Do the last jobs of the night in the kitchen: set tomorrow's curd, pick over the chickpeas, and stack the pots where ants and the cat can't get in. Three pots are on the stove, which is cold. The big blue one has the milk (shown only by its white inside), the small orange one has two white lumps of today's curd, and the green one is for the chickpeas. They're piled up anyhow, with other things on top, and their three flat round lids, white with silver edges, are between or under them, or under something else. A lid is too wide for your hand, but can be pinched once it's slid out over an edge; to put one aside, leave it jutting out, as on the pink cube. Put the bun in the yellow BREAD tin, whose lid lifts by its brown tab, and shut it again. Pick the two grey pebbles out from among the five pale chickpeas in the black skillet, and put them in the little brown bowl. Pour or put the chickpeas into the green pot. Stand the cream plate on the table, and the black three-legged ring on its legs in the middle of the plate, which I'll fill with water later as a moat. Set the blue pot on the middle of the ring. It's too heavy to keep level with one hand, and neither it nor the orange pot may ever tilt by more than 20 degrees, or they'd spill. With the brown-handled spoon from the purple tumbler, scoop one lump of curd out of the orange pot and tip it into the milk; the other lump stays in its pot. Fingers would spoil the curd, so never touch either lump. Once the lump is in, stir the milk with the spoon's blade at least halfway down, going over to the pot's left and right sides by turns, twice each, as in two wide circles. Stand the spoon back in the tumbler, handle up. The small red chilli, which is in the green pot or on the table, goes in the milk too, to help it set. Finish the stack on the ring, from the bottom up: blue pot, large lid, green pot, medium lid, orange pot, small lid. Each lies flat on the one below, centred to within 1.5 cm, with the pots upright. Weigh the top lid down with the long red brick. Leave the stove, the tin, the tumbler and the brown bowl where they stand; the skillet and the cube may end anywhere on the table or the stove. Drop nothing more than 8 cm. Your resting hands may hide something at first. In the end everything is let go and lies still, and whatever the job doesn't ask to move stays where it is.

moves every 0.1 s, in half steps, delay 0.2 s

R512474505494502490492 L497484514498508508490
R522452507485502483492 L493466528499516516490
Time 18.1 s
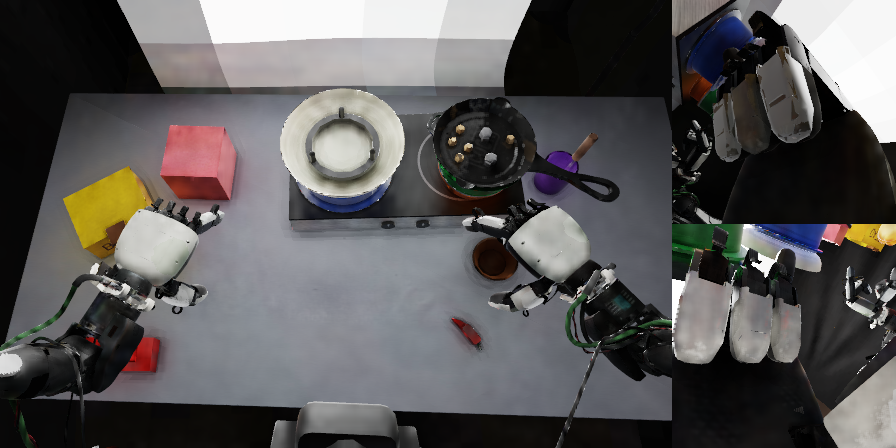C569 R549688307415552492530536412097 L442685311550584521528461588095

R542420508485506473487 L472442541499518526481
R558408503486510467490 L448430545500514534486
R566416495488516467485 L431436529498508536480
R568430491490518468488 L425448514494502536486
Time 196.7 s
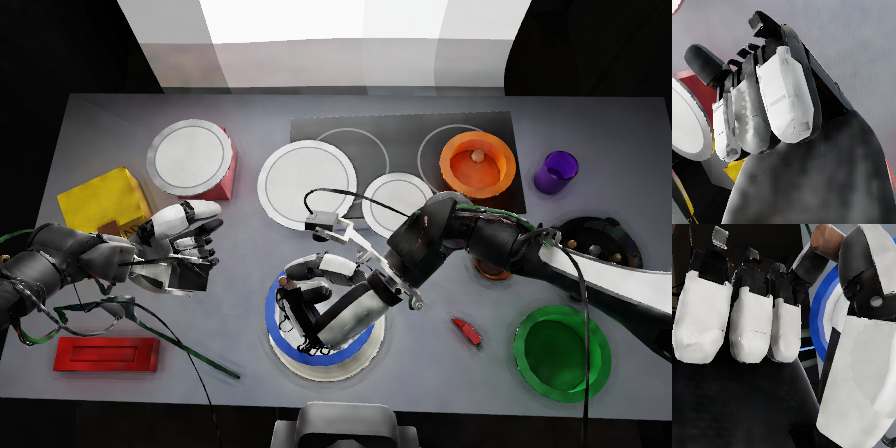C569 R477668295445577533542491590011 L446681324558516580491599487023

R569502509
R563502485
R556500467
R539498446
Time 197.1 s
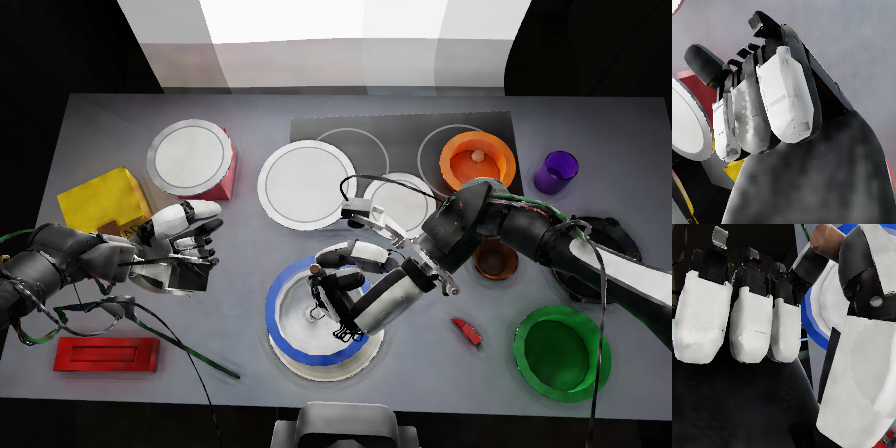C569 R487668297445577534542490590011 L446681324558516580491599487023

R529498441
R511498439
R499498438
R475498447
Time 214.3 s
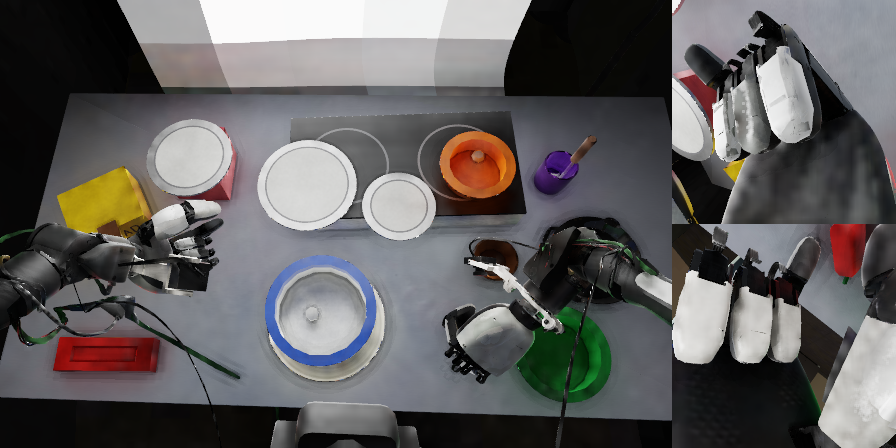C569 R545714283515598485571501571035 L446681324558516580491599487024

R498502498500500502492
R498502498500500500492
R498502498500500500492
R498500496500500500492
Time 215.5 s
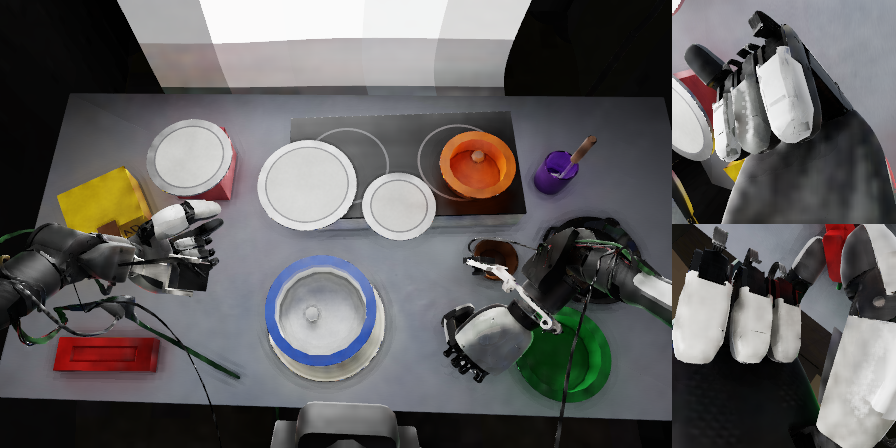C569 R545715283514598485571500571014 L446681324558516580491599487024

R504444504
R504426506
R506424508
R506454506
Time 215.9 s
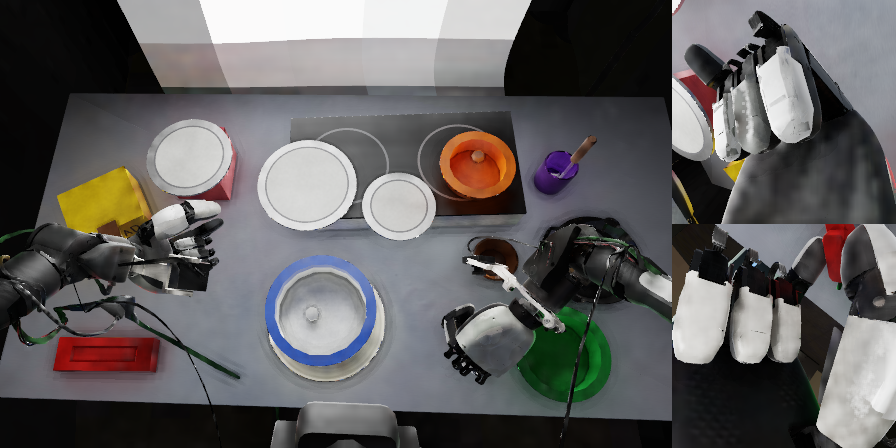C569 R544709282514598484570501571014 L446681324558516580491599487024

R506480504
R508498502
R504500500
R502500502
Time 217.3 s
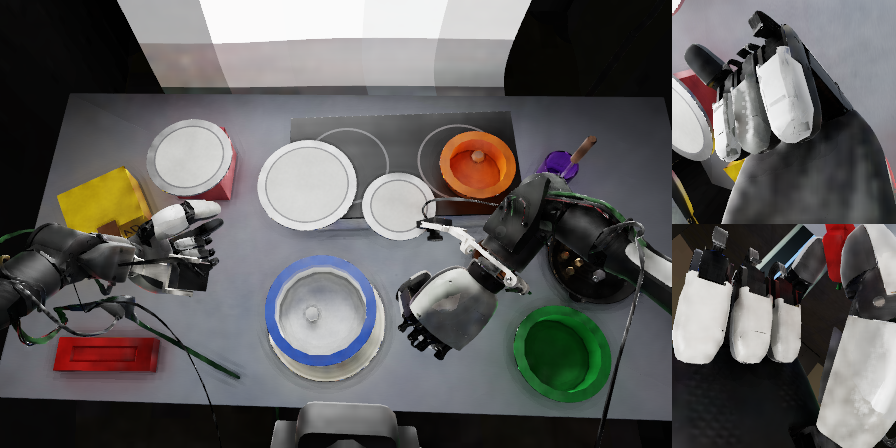C569 R523686288512598482565506575014 L446681324558516580491599487024

R427488516504486500500
R423504514504486500500
R422512512504488498500
R422518506504488498500
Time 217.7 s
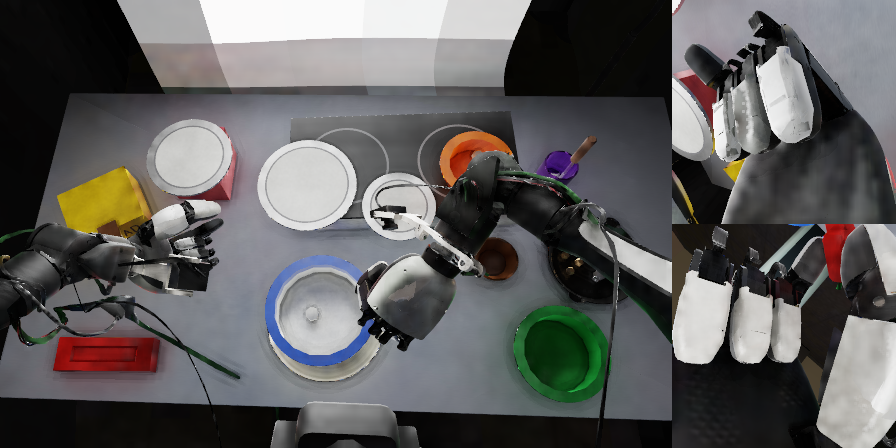C569 R508682291515598485558504582014 L446681324558516580491599487024

R422522502504488500500
R430522499502490500500
R442526497502492500500
R452532496502494500500
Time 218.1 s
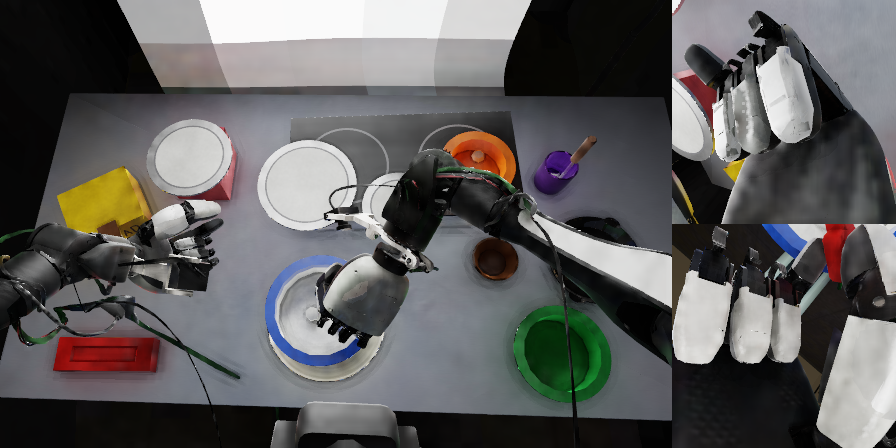C569 R496685292517598488552501585014 L446681324558516580491599487024

R470540497
R486544499
R496530500
R500512500498500498518
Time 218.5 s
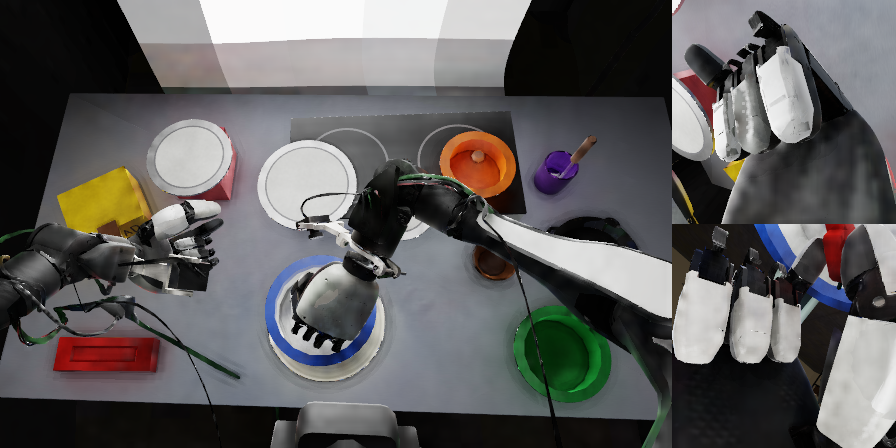C569 R488691291517598490549501587014 L446681324558516580491599487024

R500500502500500500518
R498498502500500500512
R500498502500500500508
R500500502500500500506
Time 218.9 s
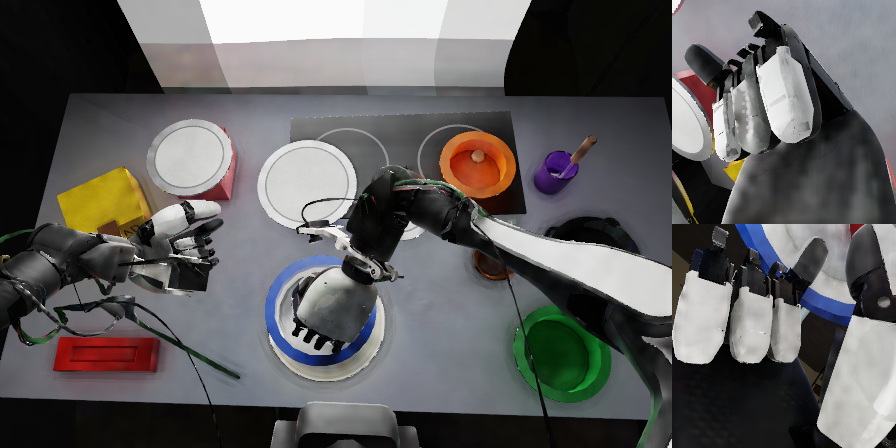C569 R488694291518598490550500587020 L446681324558516580491599487024

R500500502500500500505
R500500502500500500505
R500500500500500500505
R500482500500500500505
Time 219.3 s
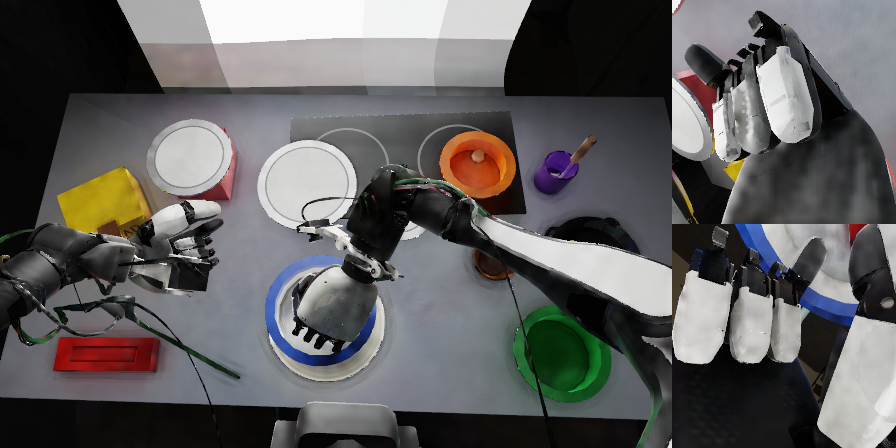C569 R489694291518598490550500587022 L446681324558516580491599487024

R500464500
R498454500
R500454502
R502472500
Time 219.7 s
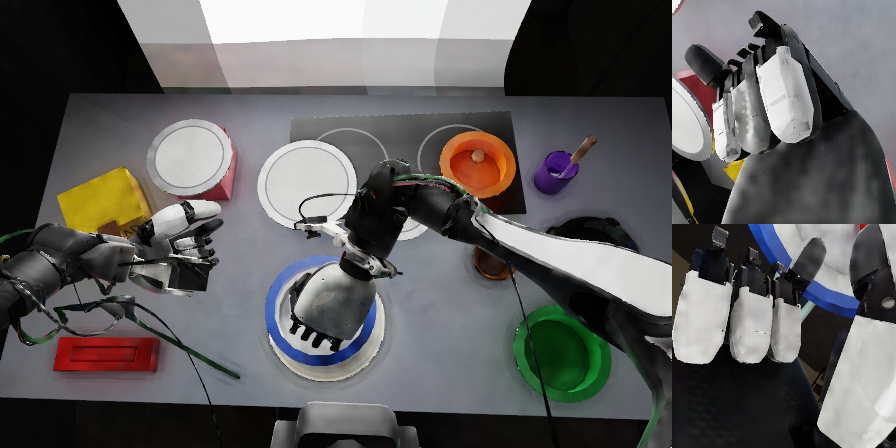C569 R488689292518598490549500587022 L446681324558516580491599487024

R502490500
hold
hold
hold
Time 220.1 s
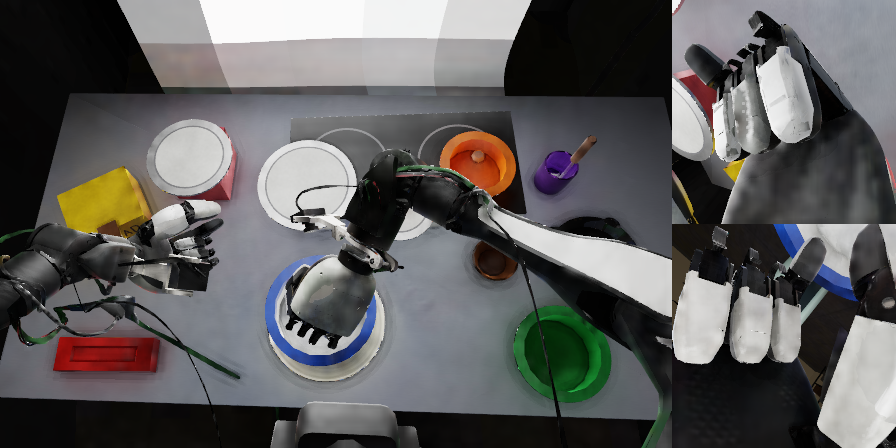C569 R487685292517598490549501587022 L446681324558516580491599487024

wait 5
R516494501508494500500
R530486503518490499500
R548478508528484501505
R559472511534482500505
R567478513536482498500
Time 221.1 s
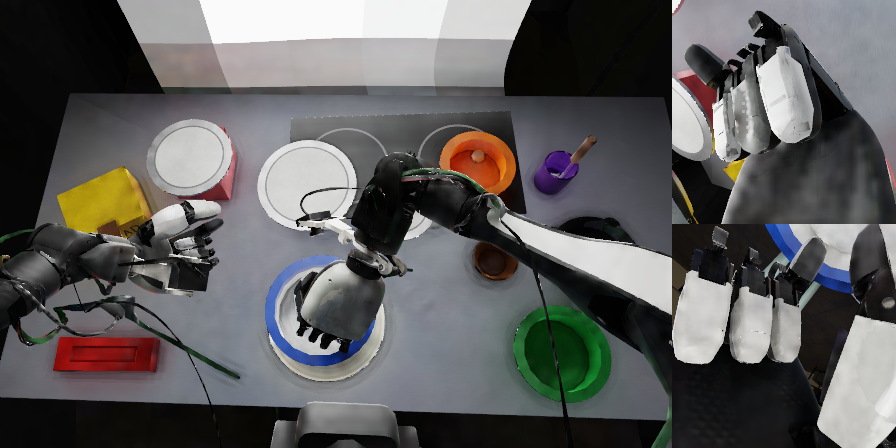C569 R492683292518598501543491590023 L446681324558516580491599487024

R569484511536480498500
R569494511534480498500
R569498511534480496500
R569502511534480496500
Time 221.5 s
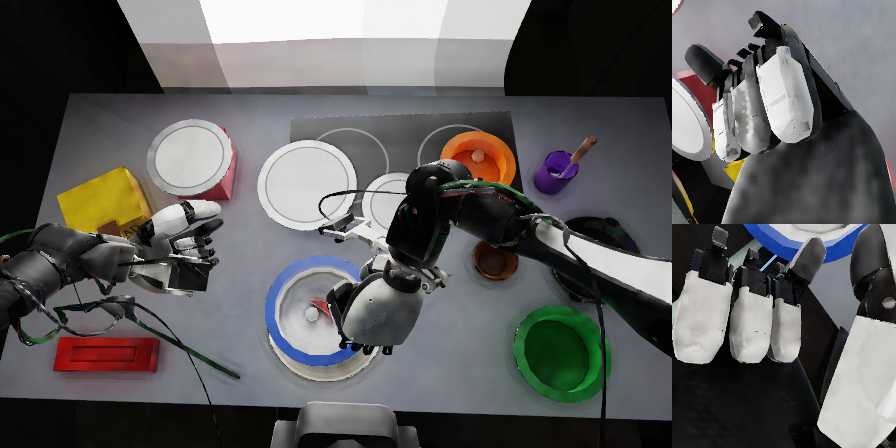C569 R504680293517595527529469590023 L446681324558516580491599487024

R569504511532478496500
R569508509530478495505
R569510509528476493505
R565512509526474491505
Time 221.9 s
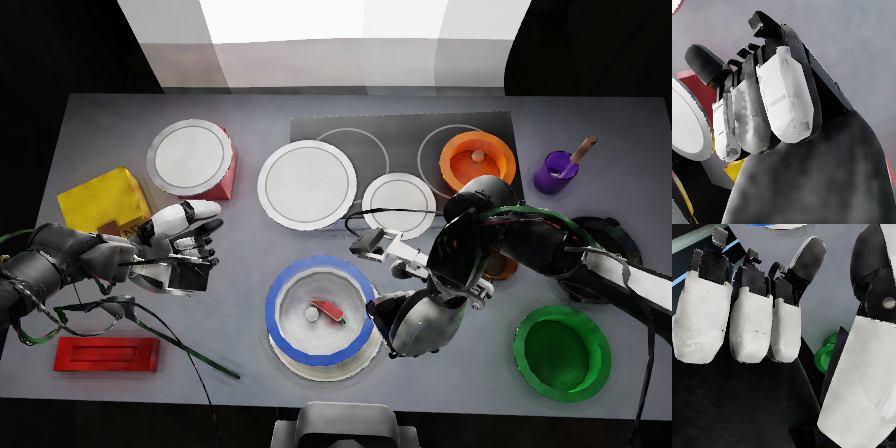C569 R517681295512586550513448585023 L446681324558516580491599487024

R565512509526474491500
R563512509524472491500
R563512509521472489500
R563514509519470487500
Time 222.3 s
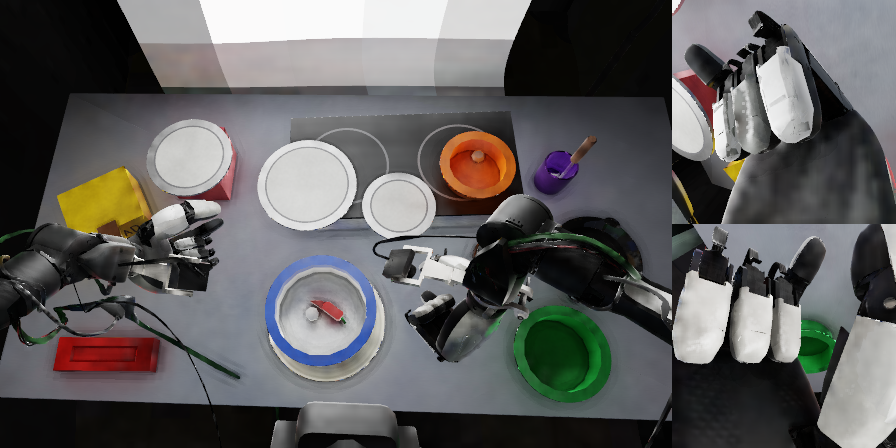C569 R528684297504575566492434575024 L446681324558516580491599487024

R561514509517470487500
R559512509517470485500
R557512509515468485500
R554512507513468485505
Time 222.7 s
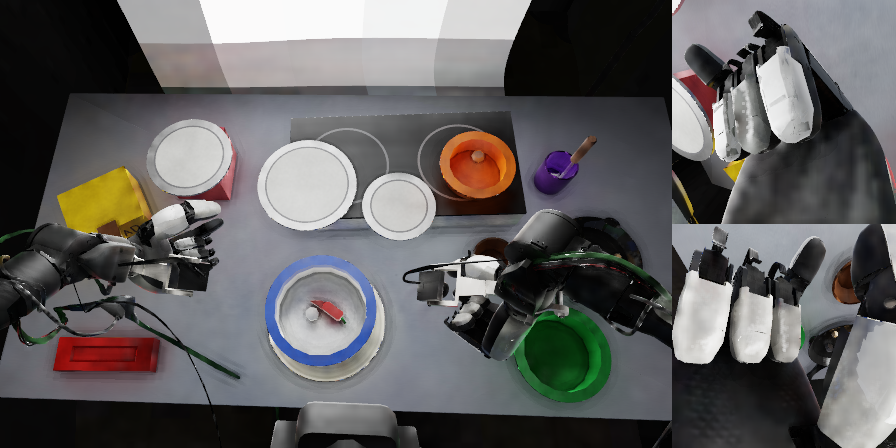C569 R539687298493566575470427562024 L446681324558516580491599487024

R555512509511470483505
R553512509509468484505
R551512510509466484500
R553512511507468482500
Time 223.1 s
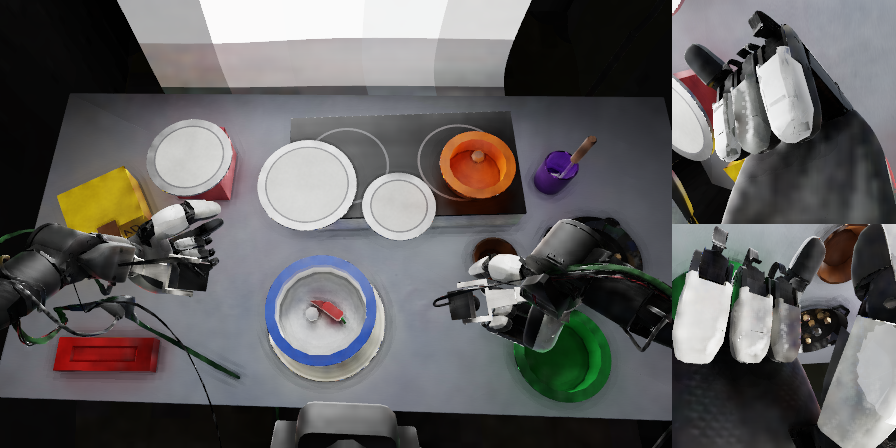C569 R549689299481562576448428546025 L446681324558516580491599487024

R555512511507468482500
R551510512505468482500
R551510512503468480500
R549510512503468480500
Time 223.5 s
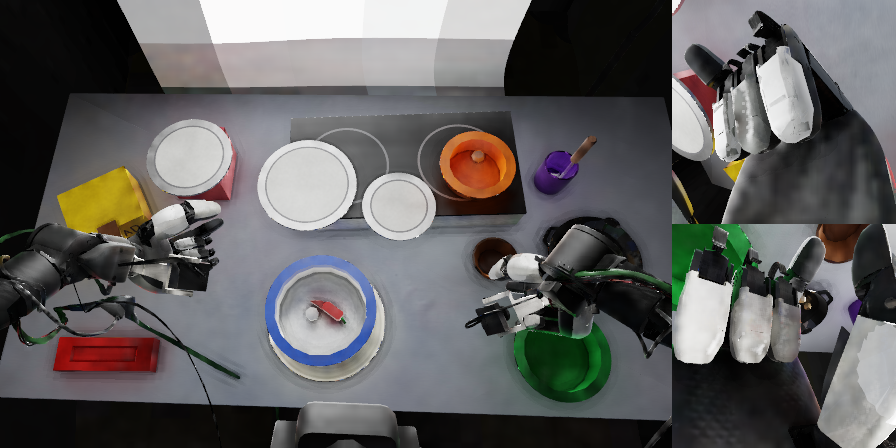C569 R557691300471562573432433530025 L446681324558516580491599487024

R547512512503468480500
R547512510501468480500
R547510510499468478500
R547510510499468478500
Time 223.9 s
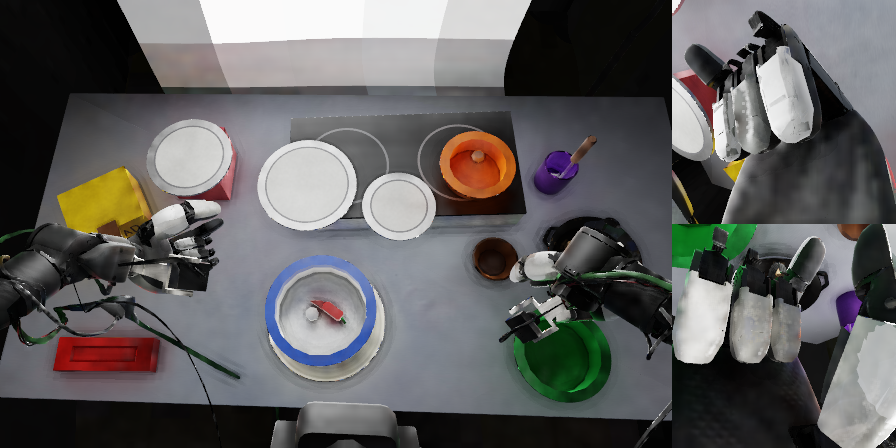C569 R568694301462567564417445509025 L446681324558516580491599487024

R545510512497468478500
R543510510495470478500
R543510512497470478500
R539512510495468476500
